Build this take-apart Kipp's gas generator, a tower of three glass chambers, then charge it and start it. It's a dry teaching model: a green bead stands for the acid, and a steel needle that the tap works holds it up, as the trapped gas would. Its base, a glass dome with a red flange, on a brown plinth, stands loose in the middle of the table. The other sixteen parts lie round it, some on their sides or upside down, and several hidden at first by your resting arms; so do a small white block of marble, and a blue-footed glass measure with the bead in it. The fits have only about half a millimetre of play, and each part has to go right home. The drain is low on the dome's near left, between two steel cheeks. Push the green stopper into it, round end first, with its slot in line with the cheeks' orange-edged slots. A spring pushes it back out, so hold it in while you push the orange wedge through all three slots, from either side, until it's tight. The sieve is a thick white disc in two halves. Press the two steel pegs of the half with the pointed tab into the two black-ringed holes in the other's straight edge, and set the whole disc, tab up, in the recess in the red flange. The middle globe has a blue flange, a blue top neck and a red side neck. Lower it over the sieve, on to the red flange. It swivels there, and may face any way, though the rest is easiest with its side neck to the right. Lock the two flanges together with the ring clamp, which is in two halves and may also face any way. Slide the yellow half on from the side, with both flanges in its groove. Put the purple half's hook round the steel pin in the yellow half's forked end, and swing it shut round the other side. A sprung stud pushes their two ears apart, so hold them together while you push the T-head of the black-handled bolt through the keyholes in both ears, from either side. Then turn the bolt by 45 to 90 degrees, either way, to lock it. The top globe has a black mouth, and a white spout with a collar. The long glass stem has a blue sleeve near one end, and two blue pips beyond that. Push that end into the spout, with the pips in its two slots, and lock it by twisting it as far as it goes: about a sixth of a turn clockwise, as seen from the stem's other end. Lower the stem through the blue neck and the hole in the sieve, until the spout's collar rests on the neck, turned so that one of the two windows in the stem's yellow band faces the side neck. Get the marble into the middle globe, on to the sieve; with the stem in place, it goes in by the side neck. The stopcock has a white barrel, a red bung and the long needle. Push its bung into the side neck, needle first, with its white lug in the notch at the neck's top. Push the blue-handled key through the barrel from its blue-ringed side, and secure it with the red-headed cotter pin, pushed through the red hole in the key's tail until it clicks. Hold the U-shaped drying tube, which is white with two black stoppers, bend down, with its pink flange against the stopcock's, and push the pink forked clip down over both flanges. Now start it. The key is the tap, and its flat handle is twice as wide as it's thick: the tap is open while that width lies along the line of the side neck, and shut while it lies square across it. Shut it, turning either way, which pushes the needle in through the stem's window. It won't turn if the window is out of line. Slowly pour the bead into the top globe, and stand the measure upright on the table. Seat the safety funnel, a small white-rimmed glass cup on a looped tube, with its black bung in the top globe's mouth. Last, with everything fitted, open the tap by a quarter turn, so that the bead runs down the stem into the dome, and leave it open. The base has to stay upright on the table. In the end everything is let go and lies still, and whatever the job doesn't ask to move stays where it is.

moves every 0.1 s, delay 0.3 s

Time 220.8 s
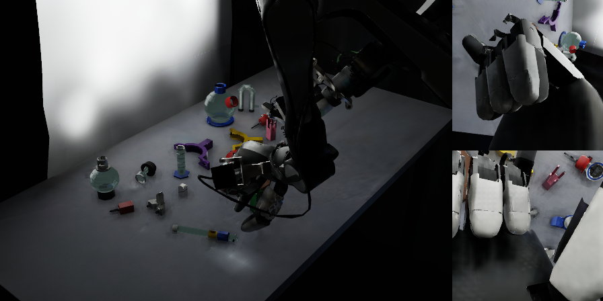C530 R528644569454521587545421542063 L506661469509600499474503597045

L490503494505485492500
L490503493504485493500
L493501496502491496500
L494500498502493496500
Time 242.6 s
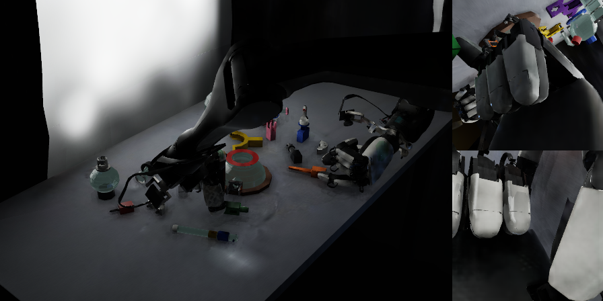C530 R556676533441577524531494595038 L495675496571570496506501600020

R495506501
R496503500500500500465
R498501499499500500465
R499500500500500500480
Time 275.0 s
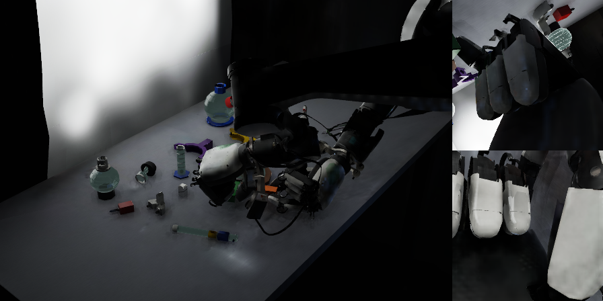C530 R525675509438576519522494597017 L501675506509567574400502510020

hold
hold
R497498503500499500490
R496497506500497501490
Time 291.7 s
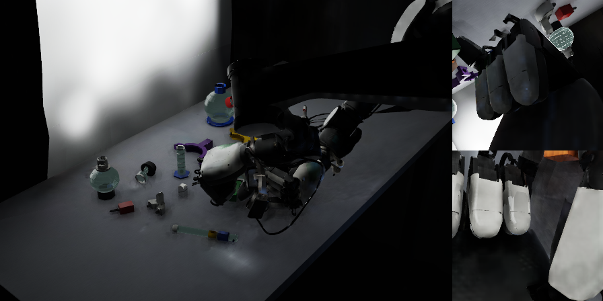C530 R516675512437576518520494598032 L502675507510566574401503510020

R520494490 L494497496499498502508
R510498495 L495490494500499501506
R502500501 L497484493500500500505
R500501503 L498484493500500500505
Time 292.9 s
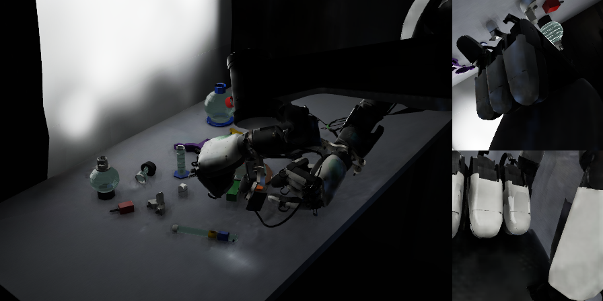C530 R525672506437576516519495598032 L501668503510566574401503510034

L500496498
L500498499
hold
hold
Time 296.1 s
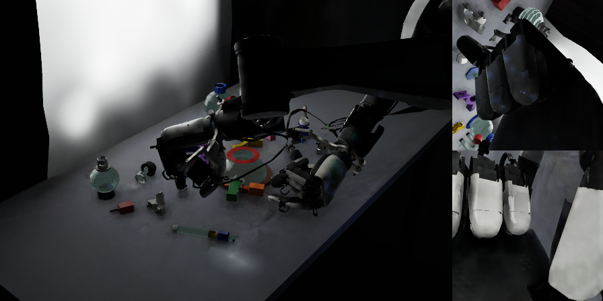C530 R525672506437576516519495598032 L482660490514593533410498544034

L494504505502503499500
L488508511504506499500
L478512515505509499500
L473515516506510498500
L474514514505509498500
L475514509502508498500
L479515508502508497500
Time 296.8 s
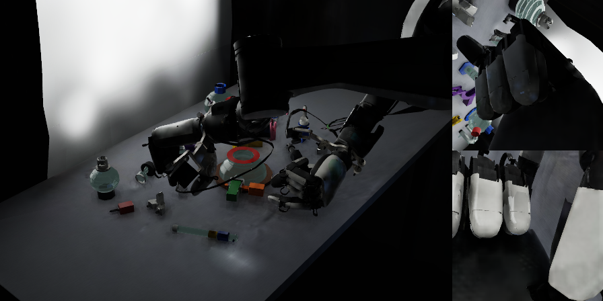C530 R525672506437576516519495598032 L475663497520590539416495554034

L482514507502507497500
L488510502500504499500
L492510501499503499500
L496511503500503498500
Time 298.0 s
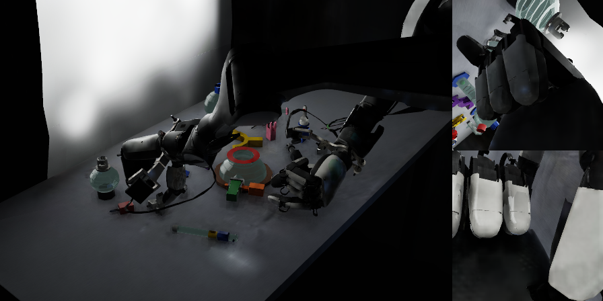C530 R525672506437576516519495598032 L464673503531587539426497567034

L500502499500500500481
L501501499500500500495
L501501499499500500495
L501501499499500500495
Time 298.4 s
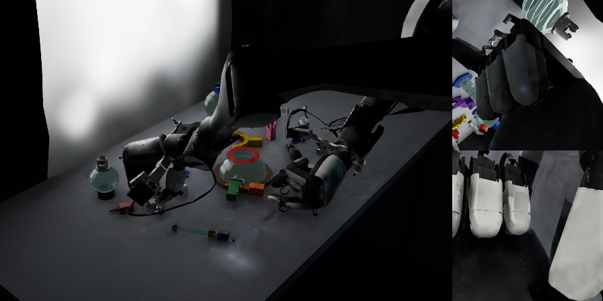C530 R525672506437576516519495598032 L465674504532586539426497567008

hold
hold
hold
hold
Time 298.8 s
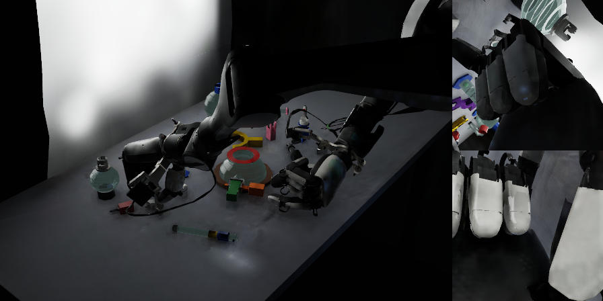C530 R525672506437576516519495598032 L464674504531587539426497567008

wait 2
R501494501502498501500 L499493500
R503489503505496502500 L498486499501499500495
R502474513506496504500 L488475492501495501495
R501461519505496506500 L477465484501491504495
R495452525503499507500 L470461475499491508495
R492451527501501507500 L468461469497492510495
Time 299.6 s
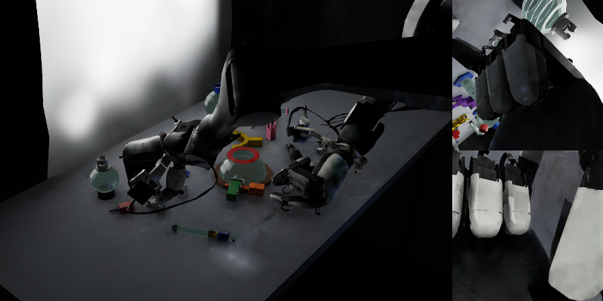C530 R526670508436575518516490598032 L464671502532587538425498566008

R489454523498503507500 L477470471495496510495
R487459520496503506500 L484479476493499510495
R488467516495503504500 L490486480493501508495
R486467515495503506500 L495490486493503508495
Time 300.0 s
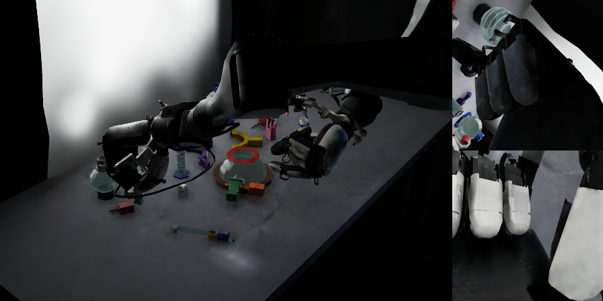C530 R524653517431569519517490598032 L453658492517592536419492559008

R484467515494503508500 L495491487492504509495
R485469514494503507500 L496492489492504508495
R482470513495503508500 L497493490492505508495
R479468512496503510500 L497493492492507509495
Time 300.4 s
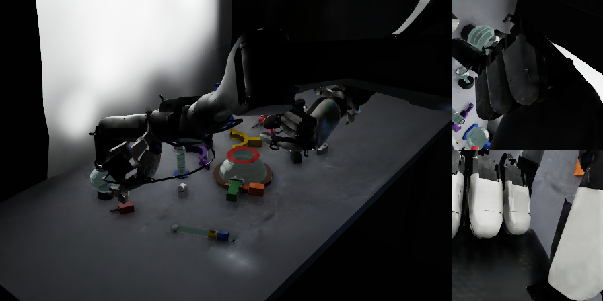C530 R519641522427566516521499598032 L450654486507597525423489563008

R481473508496502509500 L498495494493506507495
R480475507497502511500 L500496495492506507495
R477474506498502513500 L500494496491508509495
R481481504498501509500 L501496498494506507495
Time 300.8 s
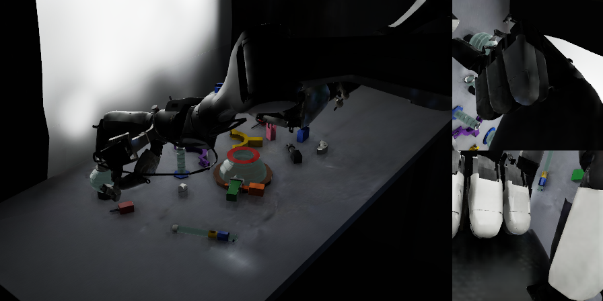C530 R512630528421559517526507596032 L449652483497599514430488570008

R490490500499500504500 L501497498493507507495
R496496497 L501495499491509510495
R499498497 L504496503491511510495
R499498498 L507498506491512510495
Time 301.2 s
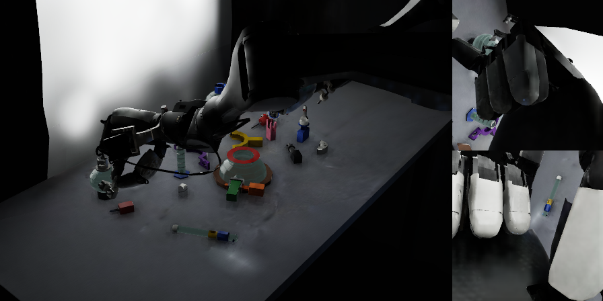C530 R506623530415549518526511596032 L448650482486599504439489579008

R499498499 L508499508491513510495
R499498499 L509499509491513510495
L512500510491513509495
L513501512492513509495
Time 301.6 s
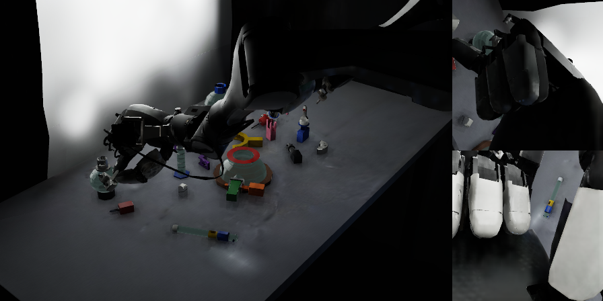C530 R506623530414549518526511596032 L449647484470595495455491589008

L515501514493514509495
L516502515494515509495
L519503515494515508495
L520505515494515508495
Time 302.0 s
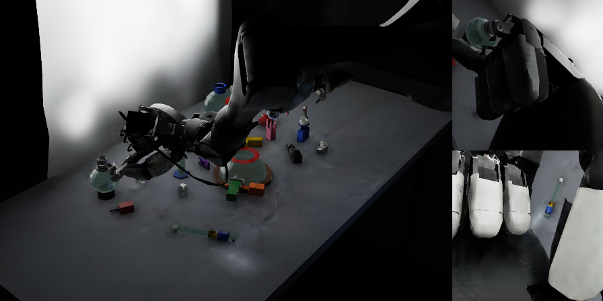C530 R506623530414548517526511596032 L453647488455589490474497596008

L523506517495516508495
L525507517495516507495
L529508517496516507495
L530508517497516507495
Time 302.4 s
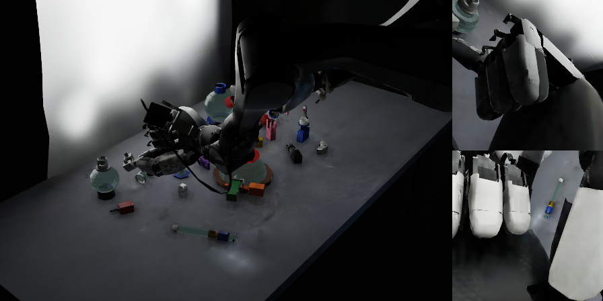C530 R506623530414548517526511596032 L460647495442581495496503600008

L533510517497517505495
L535511517497517504495
L523508510499510502495
L523508509500510502495
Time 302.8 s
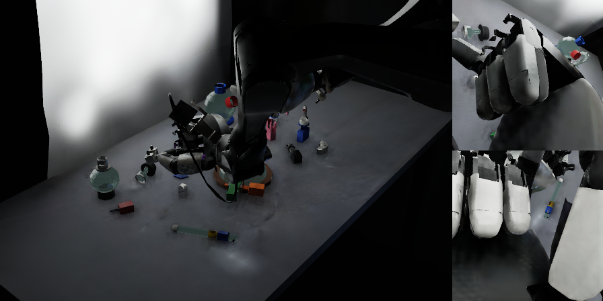C530 R506623530414548517526511596032 L471649502433574506519510598008

L529508511500513503495
L525508509499511502495
L528510508499511501495
L532510509500513502495
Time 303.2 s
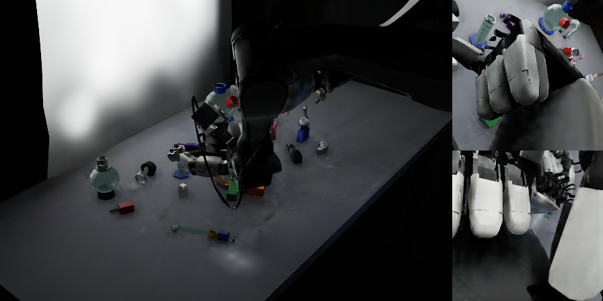C530 R506623530414548517526511596032 L482652506431571516535513593008

L530509508501511501495
L532512508501511500495
L535511508501513500495
L534511507501512499495
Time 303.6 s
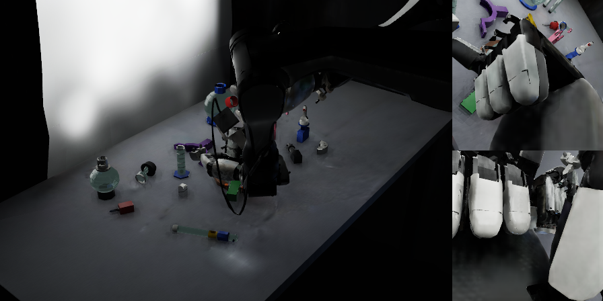C530 R506623530414548517526511596032 L493655509433569527550515586008

L533512506502511498495
L534512506502511498495
L536513506502511497495
L523508503501507498495
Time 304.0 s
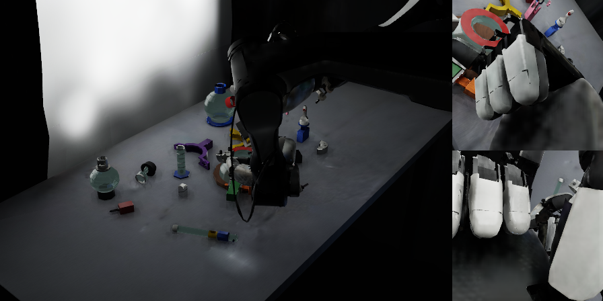C530 R506623530414548517526511596032 L506659512438568540564513576008

L523509504502506497495
L528510505503508496495
L535513506503510495495
L525509505502506496495
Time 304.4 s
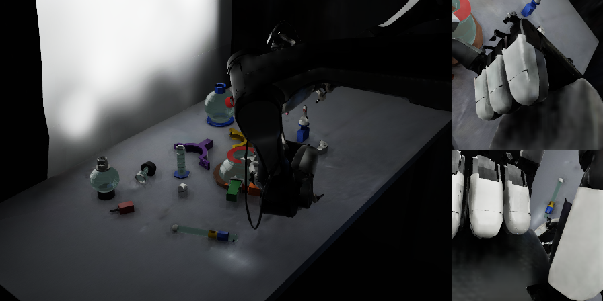C530 R506623530414548517526511596032 L517662514445569548572510568008

L522511507502504495495
L524512509503505493495
L526514509503505493495
L519509507502503495495
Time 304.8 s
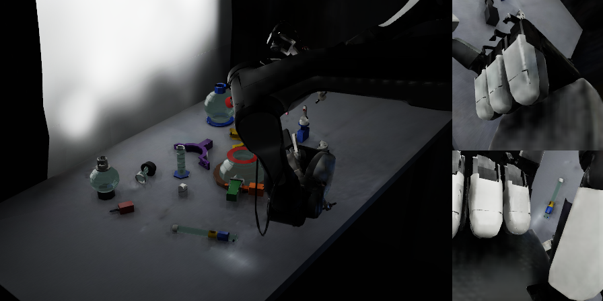C530 R506623530414548517526511596032 L527666515454570555579504561008

L514510506502502496495
L511510506502501496495
L509511506501500496495
L509509505501501496495
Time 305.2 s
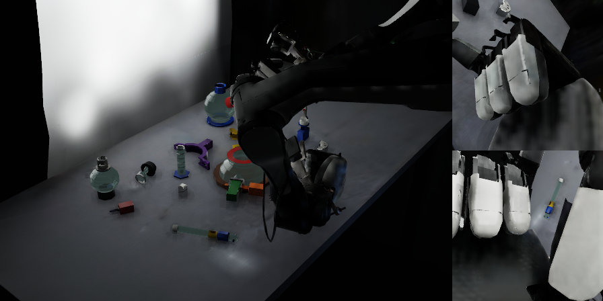C530 R506623530414548517526511596032 L535670518463571560583496556008

L507506505501501497495
L504506503
L502507503
L502508502
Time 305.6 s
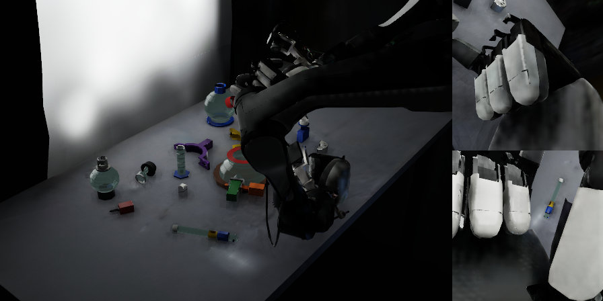C530 R506623530414548517526511596032 L538674520466573560583492556008

L502508502501500499495
L502506501
L501503501
hold
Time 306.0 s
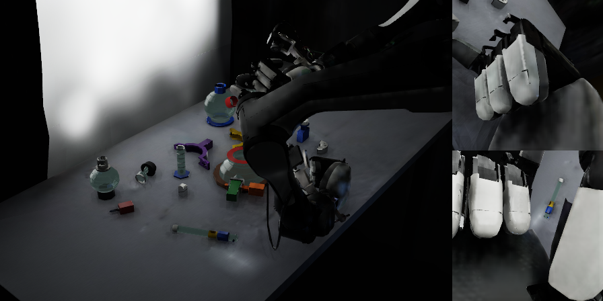C530 R506623530414548517526511596032 L538677521467572560582491556008

hold
hold
hold
hold
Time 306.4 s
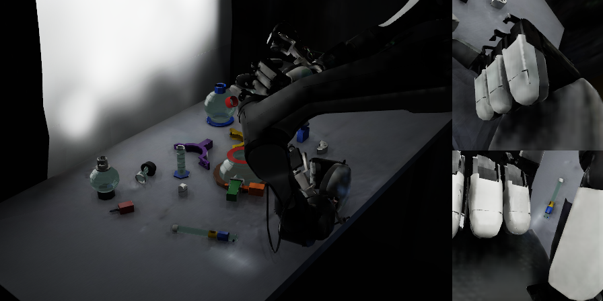C530 R506623530414548517526511596032 L539677521467572562583490556008

R505504507499500497506 L501501500499500500522
R510507513499500494506 L501501500499500500522
R515510523499500490511 L501501500499500500515
R518513532499501487510 L499502499499500500511
R515510530500502490509 L498502499499500500508
R515509530500502491512 L500496494499499500506
R518512531499501488511 L502490488499499501505
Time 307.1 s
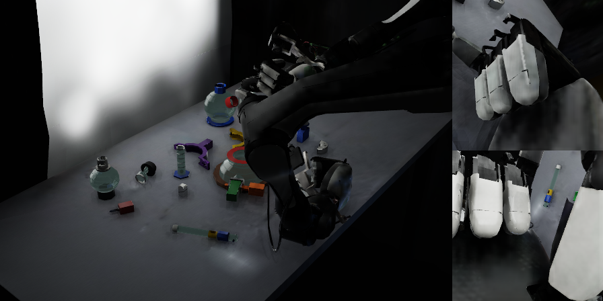C530 R510628535422561514526512596037 L539676521468571562583489555019

R516510526500501490509 L503489488500500501505
R516509529501502491511 L506482488501501500505
R518512529499501488510 L508476487502500500505
R516511525500501490508 L507476489503500500505
